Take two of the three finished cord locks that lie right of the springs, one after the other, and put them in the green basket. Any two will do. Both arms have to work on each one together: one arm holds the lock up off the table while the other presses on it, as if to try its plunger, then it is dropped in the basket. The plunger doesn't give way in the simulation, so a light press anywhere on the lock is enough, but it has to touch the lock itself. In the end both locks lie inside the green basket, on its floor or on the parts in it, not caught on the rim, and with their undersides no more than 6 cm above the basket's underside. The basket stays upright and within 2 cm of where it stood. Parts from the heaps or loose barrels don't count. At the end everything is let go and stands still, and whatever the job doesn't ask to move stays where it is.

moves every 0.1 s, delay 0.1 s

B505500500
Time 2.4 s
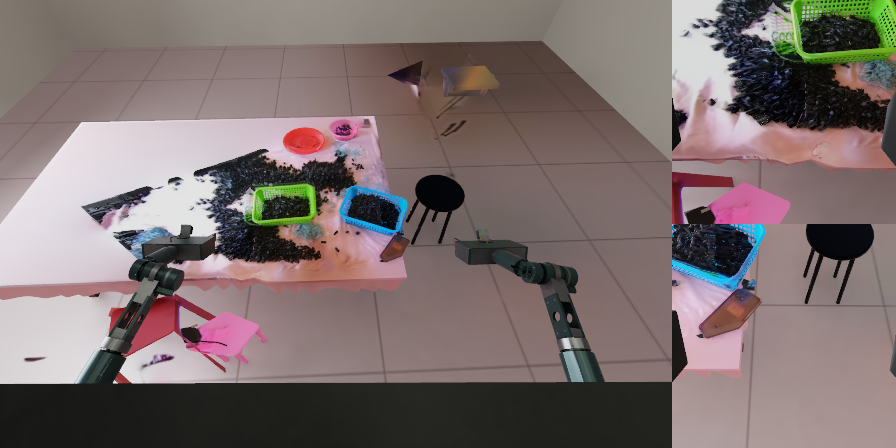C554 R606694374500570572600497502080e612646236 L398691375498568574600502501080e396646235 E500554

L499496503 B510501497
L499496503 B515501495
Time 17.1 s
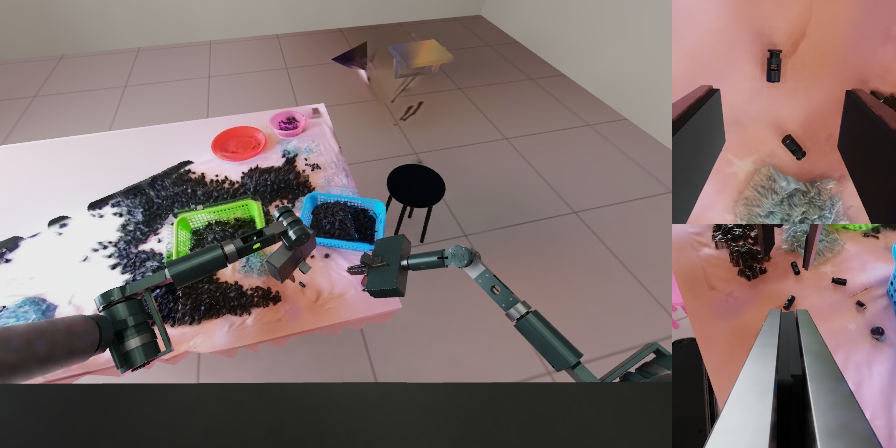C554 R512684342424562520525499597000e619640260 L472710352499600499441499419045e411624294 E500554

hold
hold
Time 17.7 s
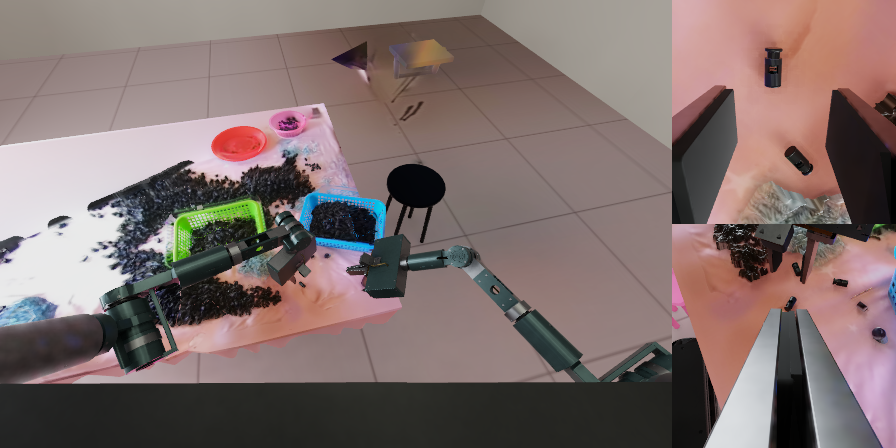C554 R511684342424562520525499597000e619640260 L472718353500600499438499421035e415623294 E500554

L500532502e525497498
L502521497
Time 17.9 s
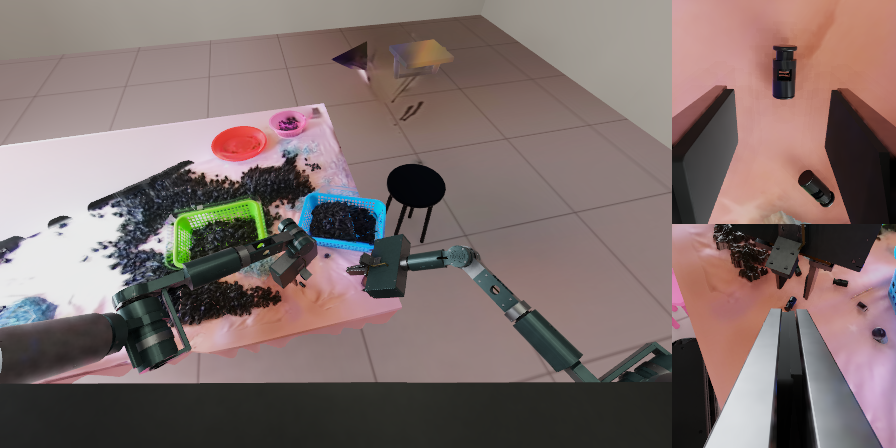C554 R511684342424562520525499597000e619640260 L472726355499600500437499422034e420623294 E500554

L501513499
L500508500
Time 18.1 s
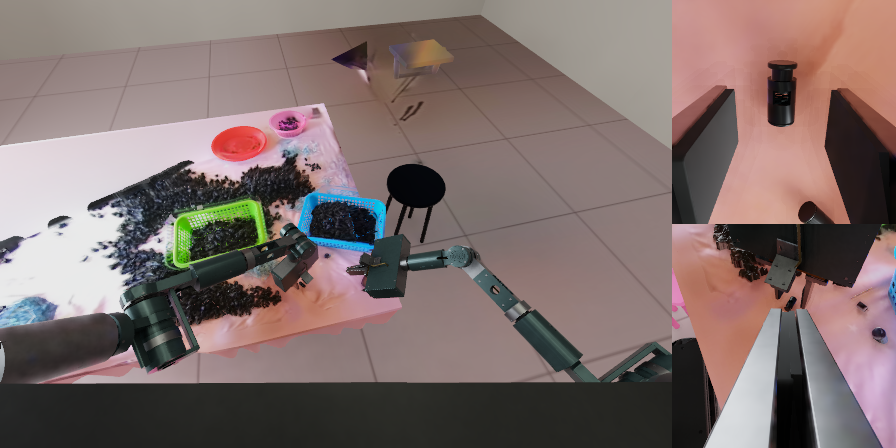C554 R511684342424562520525499597000e619640260 L473730354500600499437499422034e423622294 E500554

L500504501
hold
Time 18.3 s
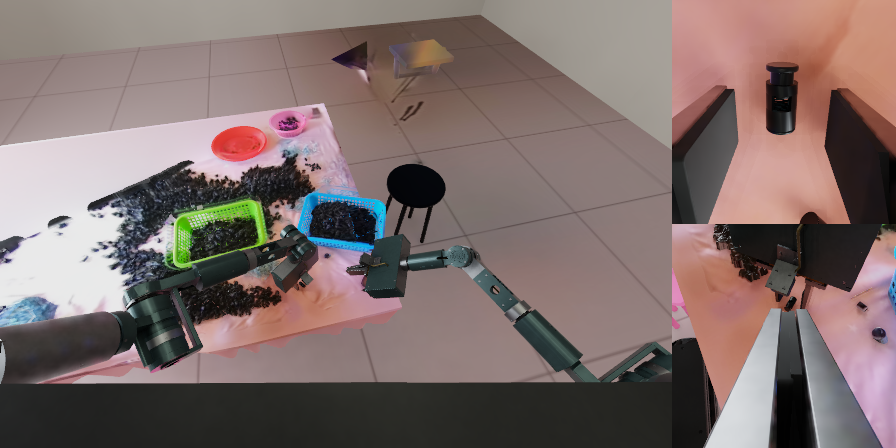C554 R511684342424562520525499597000e619640260 L473731354499600499437499422034e424621295 E500554

hold
hold
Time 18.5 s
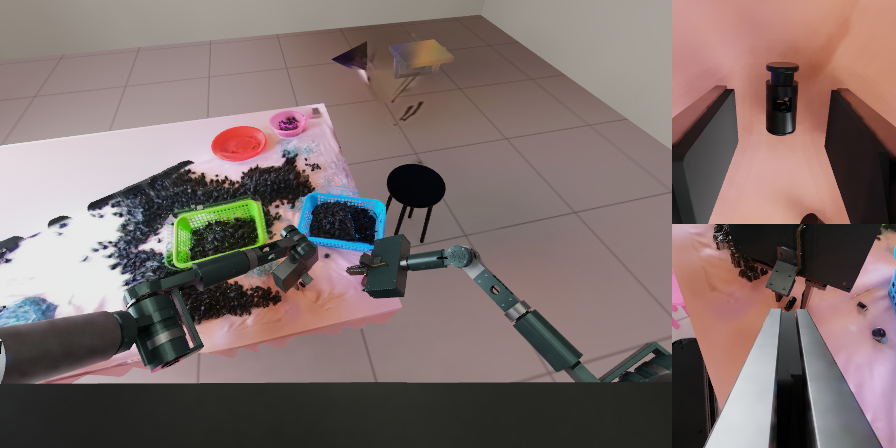C554 R511684342424562520525499597000e619640260 L473731354499600499437499422034e425621295 E500554

L500500500500500500486
L500501500500500500486
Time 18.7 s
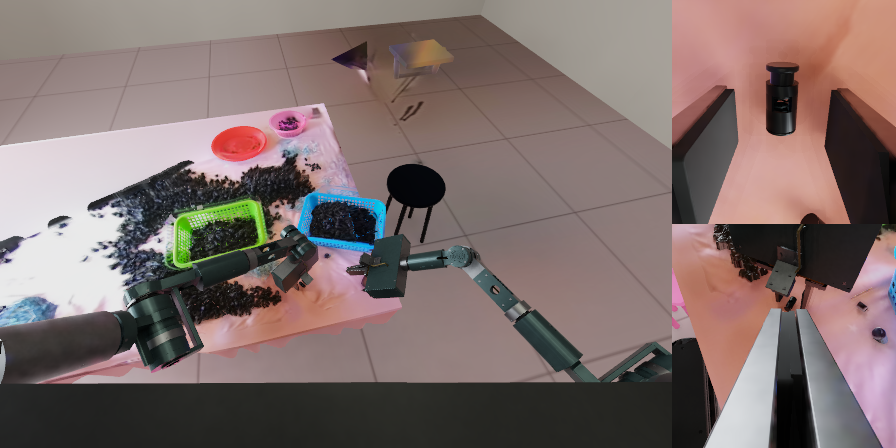C554 R511684342424562520525499597000e619640260 L473731354499600499437499422029e425621295 E500554

L500502500500500500482
L500501500500500500485
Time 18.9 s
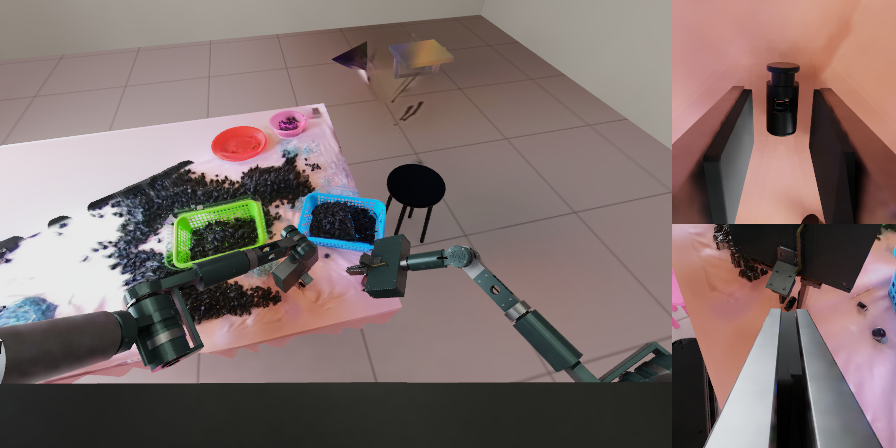C554 R511684342424562520525499597000e619640260 L473731354499600499437499422016e425621295 E500554

hold
hold
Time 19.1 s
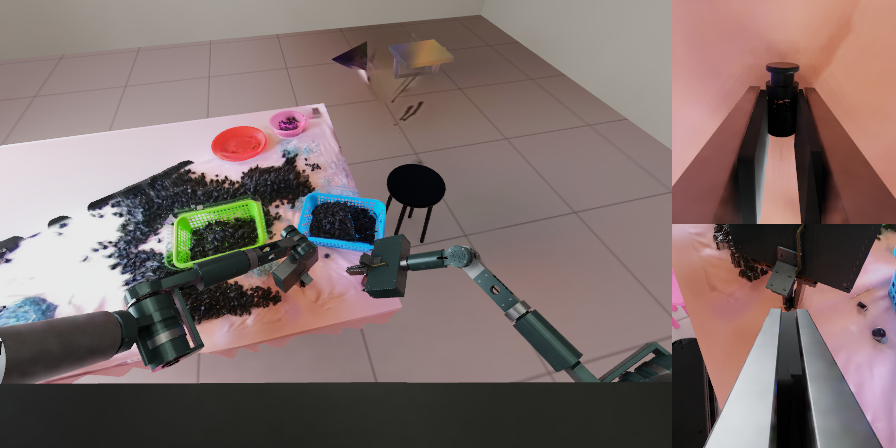C554 R511684342424562520525499597000e619640260 L473731354499600499437499422010e425621295 E500554

hold
R491502504 L500491500
R481504508 L500481500
R470505512 L500470501496494491500
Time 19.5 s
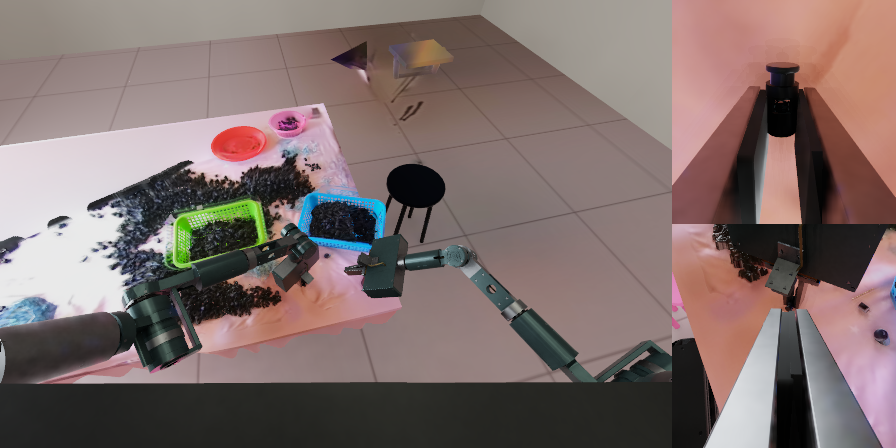C554 R509685343424562519524500597000e616640261 L474728355500600499437499422010e423622294 E500554

R463507516 L498462501491488482500
R459508517 L496466503490485479500
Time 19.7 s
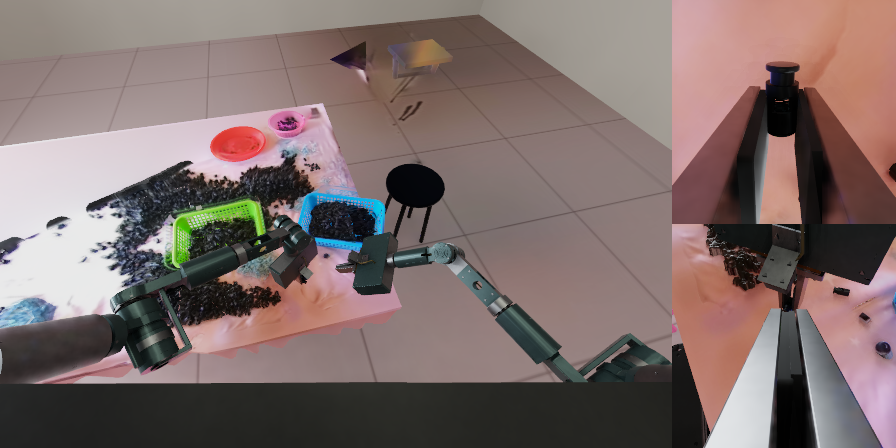C554 R502687346424562519524500597000e610640264 L474721354510599494442501418010e416624294 E500554

R459508516 L496472503489484478500
R460511514 L495474502489484478500
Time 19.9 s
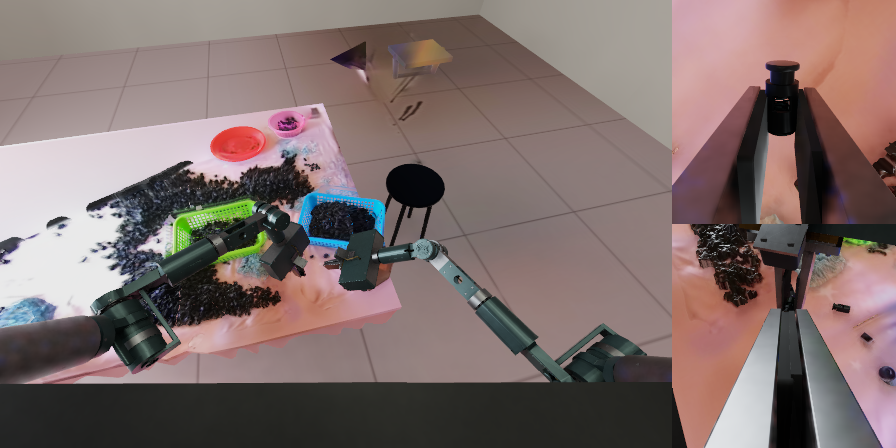C554 R493689350424562519524500597000e601639268 L474713355527596489453503412010e409626292 E500554

R461514513 L496474503489484478500
R470513509 L497480502491488483500
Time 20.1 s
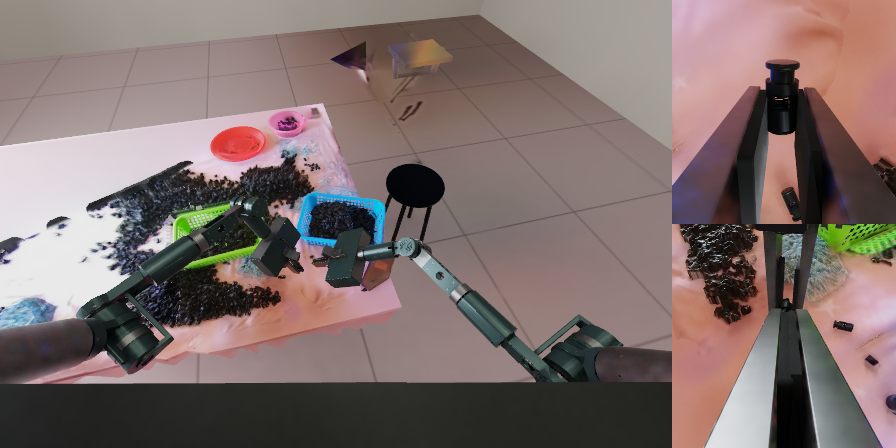C554 R485692353424562519524499597000e593638271 L473707355545588485464502407010e404627291 E500554

R479511505 L496485502494491488500
R487509503 L498493501497495494500
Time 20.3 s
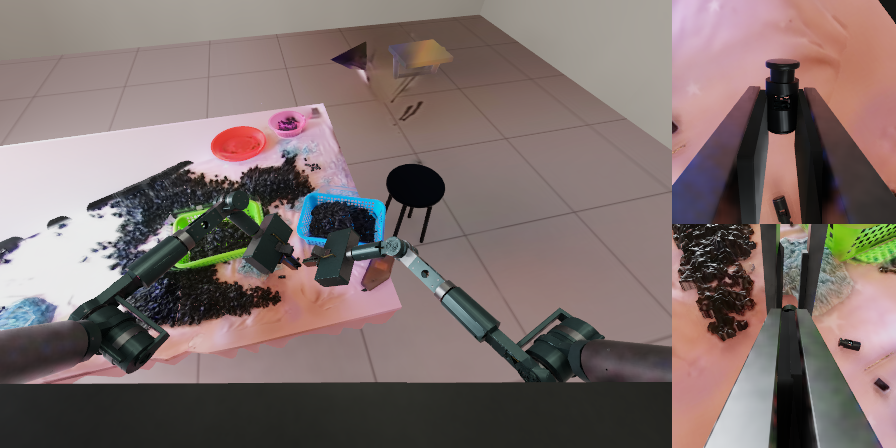C554 R479695354424562519524499597000e587636273 L472703356556581484473500404010e401628289 E500554

R491506502
R495502501 Le496498502
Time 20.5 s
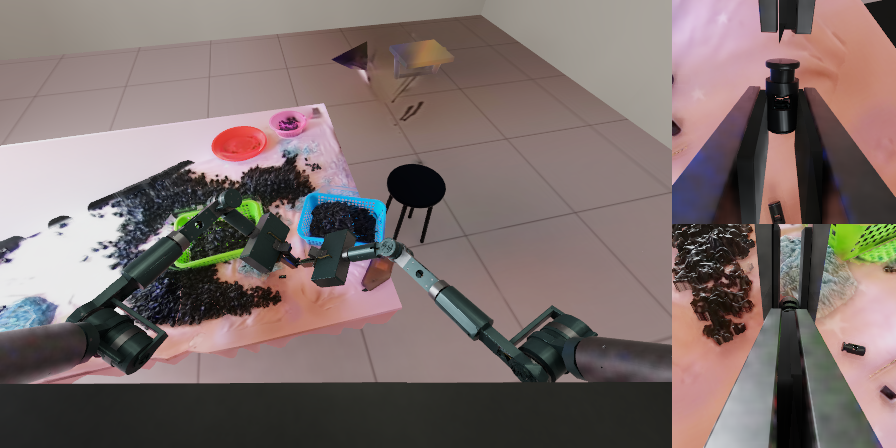C554 R477697355424562519524499597000e584635274 L472702356560579484475499403010e400628288 E500554

Le496498502
hold
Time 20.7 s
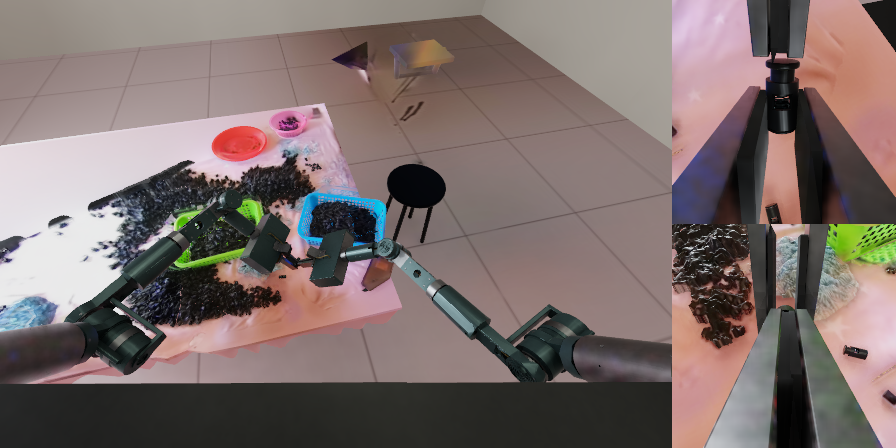C554 R476697355424562519524500597000e583634275 L472702355559579484475499403010e400628288 E500554

hold
hold
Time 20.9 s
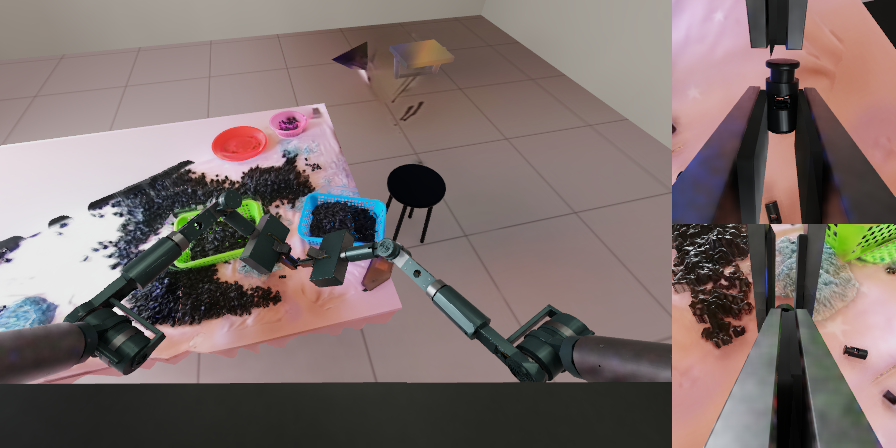C554 R476697355424562519524500597000e583634275 L472702355559579484475499403010e400628288 E500554

R499502500
R498503501
R497502501
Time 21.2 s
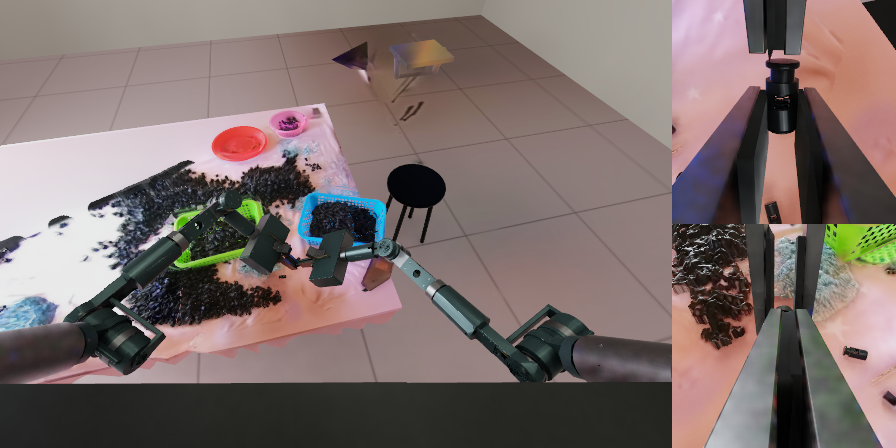C554 R476698355424562519524500597000e583634275 L472702355559579484475499403010e400628288 E500554

R497502501
R498502500
